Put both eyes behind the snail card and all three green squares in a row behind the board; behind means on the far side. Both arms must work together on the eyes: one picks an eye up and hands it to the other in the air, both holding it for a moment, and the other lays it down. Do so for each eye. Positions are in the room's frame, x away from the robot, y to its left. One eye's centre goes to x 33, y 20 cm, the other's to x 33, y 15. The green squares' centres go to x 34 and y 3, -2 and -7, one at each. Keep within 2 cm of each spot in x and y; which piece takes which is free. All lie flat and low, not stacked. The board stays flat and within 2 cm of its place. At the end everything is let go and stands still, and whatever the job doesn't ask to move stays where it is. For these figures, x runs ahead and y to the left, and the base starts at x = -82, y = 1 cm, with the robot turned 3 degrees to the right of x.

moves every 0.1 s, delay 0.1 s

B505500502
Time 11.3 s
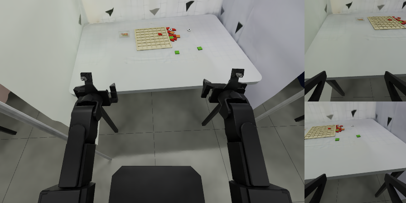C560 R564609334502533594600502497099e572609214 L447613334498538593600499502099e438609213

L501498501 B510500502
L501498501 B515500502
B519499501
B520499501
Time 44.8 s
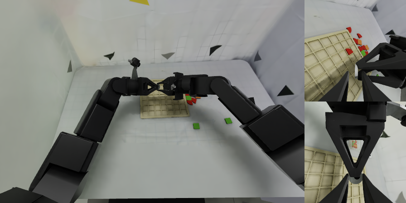C560 R505614337418547533500442582023e597586268 L504614337581548532558433454022e430601252

L501500500500500500488
L501500500500500500488
L501499500500500500493
hold
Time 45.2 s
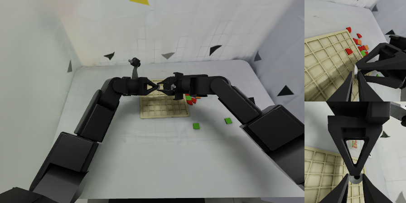C560 R505614337418547533500442582023e597586268 L504614337581548532558433453009e431602252

hold
hold
L500500500500500500490
L500500500500500500490
hold
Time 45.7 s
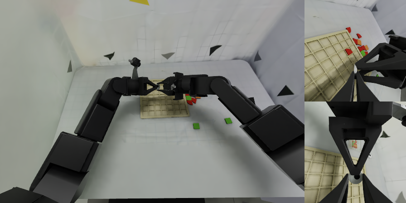C560 R505614337418547533500442582023e597586268 L504614337582548532558433453003e431602252

hold
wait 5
R500500500500500500518
R500500500500500500518
R500500500500500500514
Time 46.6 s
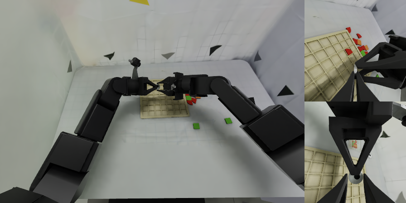C560 R505614337418547533500442582038e597586268 L504614337582548532558433453003e431602252

hold
hold
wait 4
R509497497499501500500 L493497499
R518494495 L485494498
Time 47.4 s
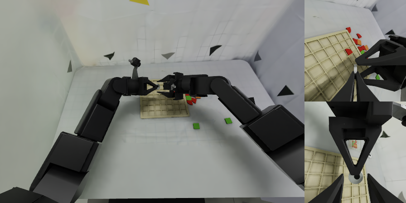C560 R505614337418547533500443582039e599585268 L504614337582549532558433453003e430601251

R539500494490504494500 L468496509496493499497
R553511493481507489500 L452499521492485498497
R563522500479508488513 L441508534487477498497
R567531503477509487513 L440512542484472497497
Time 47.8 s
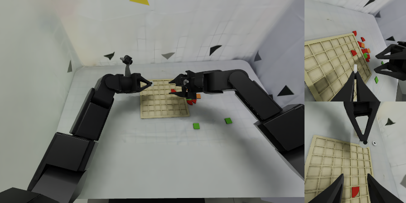C560 R520614334424559527499458591042e605582266 L495613342579549538561428467003e429601252

R558540508476512485507 L443515546483470496497
R542538508476512486500 L447516547484470495497
R520533504479509489500 L457520544483472494497
R505527502482506492500 L459523542482472494497
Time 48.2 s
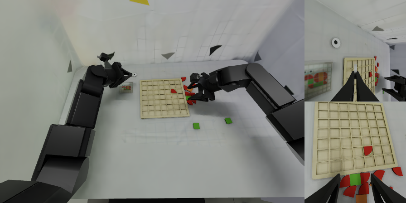C560 R542627336443581513509490599051e608578268 L471620362559558556561422517003e432599258

R496521497489502497500 L467523532482471495497
R496518497495501499500 L476522522482471495497
R499513496497500499500 L491519511487478494497
R497510495 L497516506490484495497
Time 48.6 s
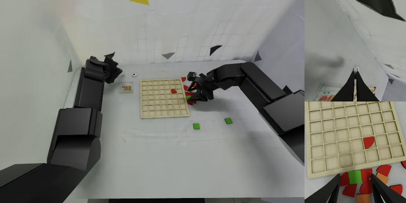C560 R542631336445583508511498599051e605578272 L461627373539569561542428555003e439597267

R497508495 L496513501494491498497
R496507496 L497510500498497499497
R496507496 L496507499
R496507496 L496506498
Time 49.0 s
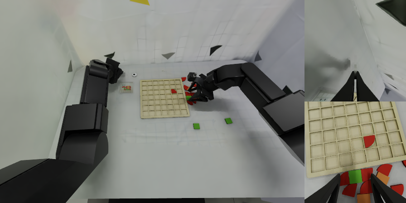C560 R542631336445584507511499599051e605578272 L461630373536571561537430561003e443597269

R497505497 L497503499
R499504498 L496503499
R500503499 L496503499
R499502499 L497503499
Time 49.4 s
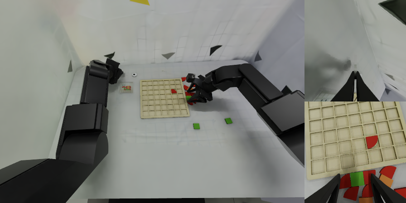C560 R541632336446584506510500599051e605578272 L460631373536571560537430561003e443597269

L498502499
L499502499
L499501499
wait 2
R502504500500495500485 L499504499
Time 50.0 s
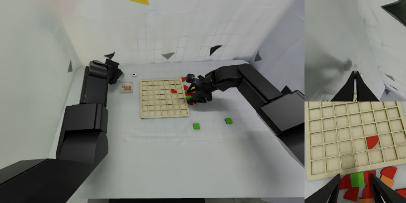C560 R541633335446584506510500599051e604578273 L460631373535571560536430562003e443597269

R504507500500489500485 L499507499
R505506504500494499492 L499508499
R505504506 L500507499
R503505501e504494504 L500504499
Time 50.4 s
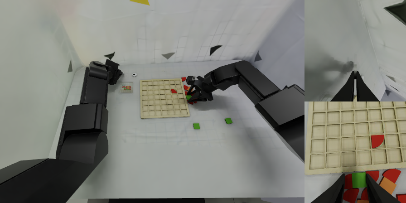C560 R542635336446584501500499600035e603576276 L459633373535571561536430561003e443597269

R502504499e504494503
R506505498 L501500499500500499514
R509503501 L500500500500500499509
R509503501 L498499495500500499507
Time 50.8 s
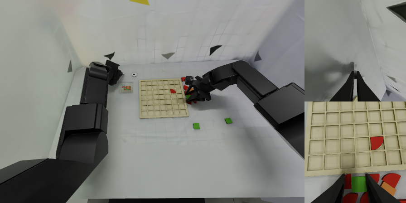C560 R540635336444583501499499600035e603575277 L459633373535571561536430561009e443597268

R508504500 L494498489
R508504500499501499513 L489493482
R508503500499501499513e506491503 L485487480
R508504499499501498521e507491503 L476474470502500502500
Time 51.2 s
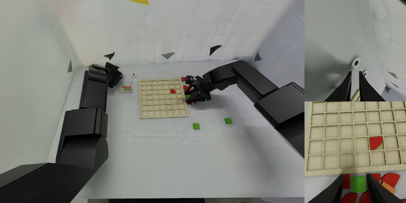C560 R539635337444583501500499600047e604574278 L460632367539571559534430563012e442600263

R509504497499500498515 L468464459503500504500
R504498497499500499508 L467466462504499505500
R501493497 L478471471504500504500
R500492497 L487479484503500504540
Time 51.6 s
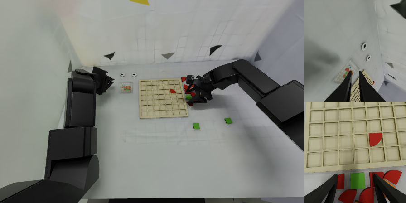C560 R541635336446584499500501600060e605573278 L452623352538571559533430563012e437603253

R498492499 L489484491503500504540
R496493499 L493493495501501503533
R495493501502500503500 L494498496500501503514
R495493501502500503472 L494499498500500503505
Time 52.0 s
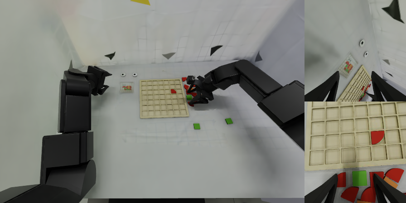C560 R542635335447585499501501600060e605573278 L451619351538570560534429562058e436603250

R496493501501500502472e504495502 L494498498501500503500
R496493501501500502484e504494502 L494498498501501503500
R497495501 L494499498
R496494504 L495500499
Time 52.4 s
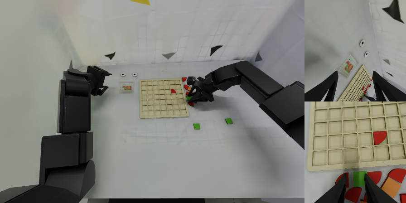C560 R542635334446584499501502600031e606572277 L450619350537571560535429562059e435603250

R497495503
R498498501
hold
hold
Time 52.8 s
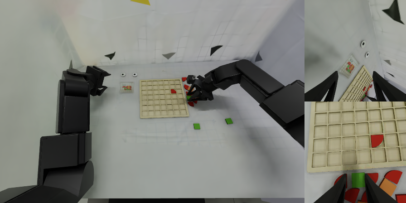C560 R541634335445584500500501600031e606571278 L449619350536571560536430562059e434603250

hold
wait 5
R501500501500498500508
R501501502500496500508
R503503504500498498505
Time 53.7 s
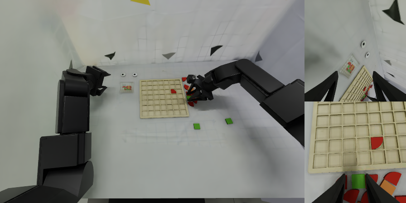C560 R541633336445583499498499600038e606571279 L449619350536571560536430562059e434603250

R502504502
R500505499
R500505499
R499504499e501495504
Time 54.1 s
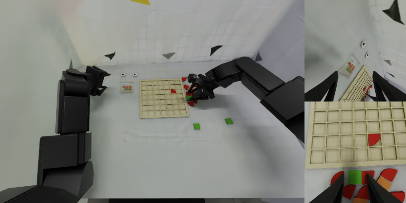C560 R543633336446584499498499600038e606570280 L449619350536571560536430562059e434603250

R499504499e501494505
R500506499
R504509500
R504511499
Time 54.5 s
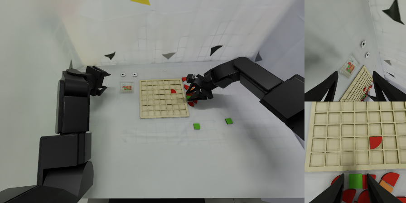C560 R542634336445584499497500600038e606569281 L449619350536571560536430562059e434603250

R501510499
R500507498
R501507498
R501506498
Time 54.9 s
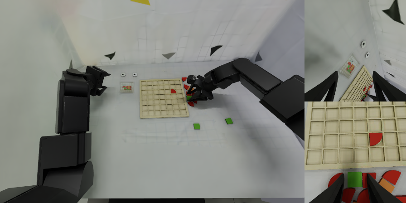C560 R542635337445583499497499600038e606568281 L449619350536571560536430562059e434603250

R500506498
R500506497
R500506497
R500506498
R500505498
R500505498
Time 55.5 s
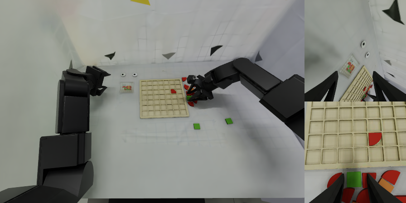C560 R542635337445583499497499600038e606568281 L449619350536571560536430562059e434603250

R500504497
R500504497
R500504497
R500504497
R500504497
R500504497
R500504497
R500504497
R500497497
R500491497
R500489498
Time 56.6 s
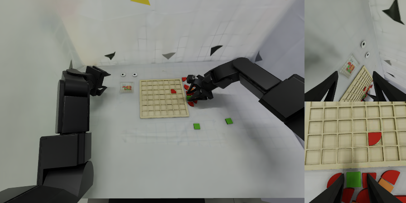C560 R542635337446584498498501600038e606568281 L449619350536571560536430562059e434603250

R499487499
R499488500502499502500
R499489501502499502500
R499494501502499502500
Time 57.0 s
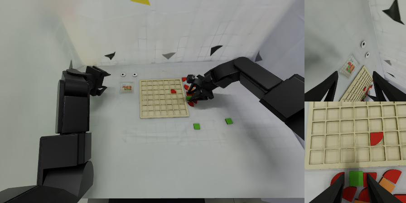C560 R542634336447585497498502600038e606568281 L449619350536571560536430562059e434603250

R498499500502500503500
R499502500
R498502500
R499503500
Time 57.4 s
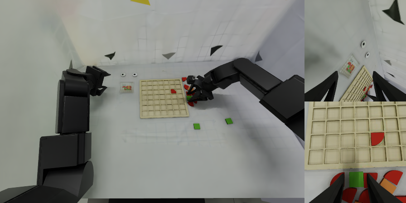C560 R542635336445584498497500600038e606569281 L449619350536571560536430562059e434603250

R500505499
R501505499e501498501
R501505498e501498501
R503505497
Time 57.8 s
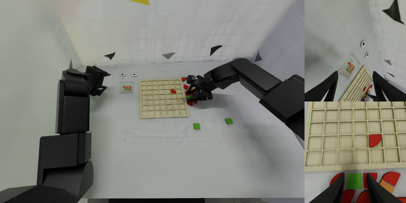C560 R541635337444583499497499600038e606568281 L449619350536571560536430561059e434603250

R503505496
R504504496
R504504496
R503505496
R503504496
R504504496
R503504496
R503504496
R503504496
R503504496
R503498496
R503491496
R503489497
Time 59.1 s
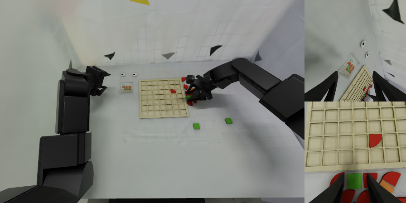C560 R541635337446584499498501600038e606568282 L449619350536571560536430562059e434603250

R503487499
R500488500
R497489501502499502500
R499494500502499502500
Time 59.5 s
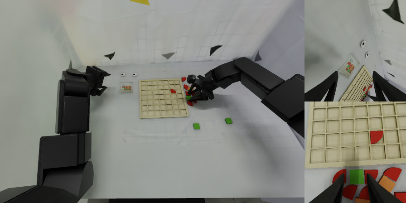C560 R543634336447585498499502600038e607567281 L449619350536571560536430562059e434603250

R500498500502499502500
R501502500
R500503500
R500503499
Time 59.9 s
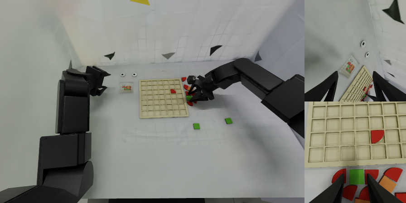C560 R543635336446584499497500600038e607568281 L449619350536571560536430562059e434603250

R501505499
R501505498
R501504498
R501504498
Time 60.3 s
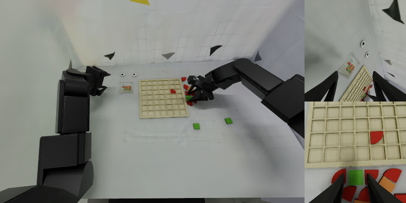C560 R542635336445583499497499600038e607568281 L449619350536571560536430562059e434603250

R501504498
R501504498
R501504498
R501504498
R501504498
R501504498
R502504498
R501504498
R502504498
R501504498
R501504498499500499509
R501504498499500499509
R501504497499500500506
R501504496
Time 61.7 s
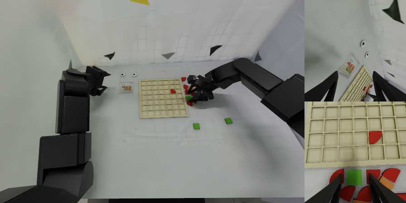C560 R542635337445583499498499600046e607567281 L449619350536571560536430562059e434603250

R502505496
R502504496
R502504496499500499510
R502504496499500499510
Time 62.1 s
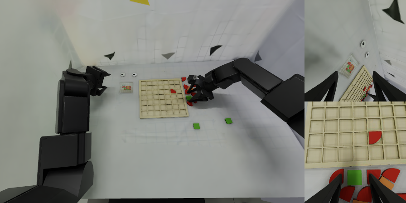C560 R542635337444583500498499600050e607567281 L449619350536571560536430562059e434603250

R501504496499500499507
R501505495
R501505495
R501505494
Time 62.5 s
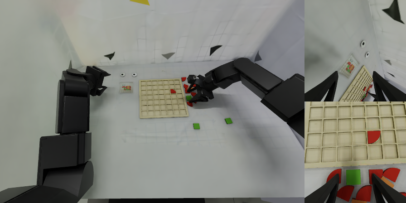C560 R543635337445583500498499600056e607567282 L449619350536571560536430562059e434603250

R499499495
R497492495
R496491496
R495491497
R496491499502499502500
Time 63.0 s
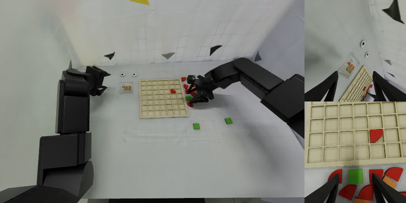C560 R543635336447585498499501600056e607568281 L449619350536571560536430562059e434603250

R496491500502499503500
R497491501502499503478
R499492502502499502478
R499492502502499501489
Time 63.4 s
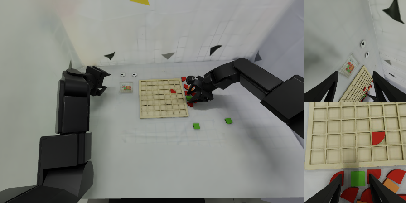C560 R542635335447584498498501600032e607568281 L449619350536571560536430562059e434603250

R499491502
R499492503
R499494503
R500496503
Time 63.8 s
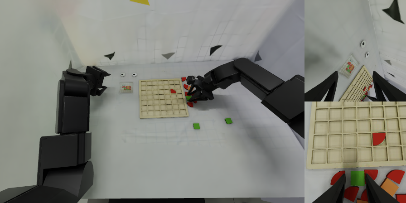C560 R542634335446584498497500600033e607568281 L449619350536571560536430562059e434603250

R499496502
R500497502
R500498501
hold
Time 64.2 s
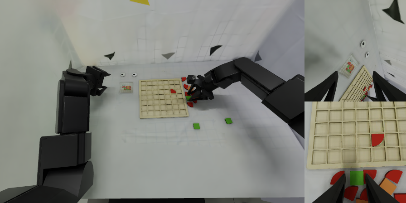C560 R542633335446584499497500600033e607568281 L449619350536571560536430562059e434603250

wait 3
R500501498500500501511
R500502495500501501511
R501505496500501500507
R500509495
R501511497
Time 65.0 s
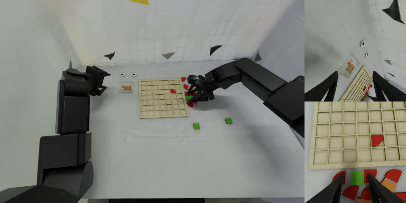C560 R542633335445583499497499600044e608568280 L449619350536571560536430562059e434603250

R502512498
R501511497
R502510497
R501508497
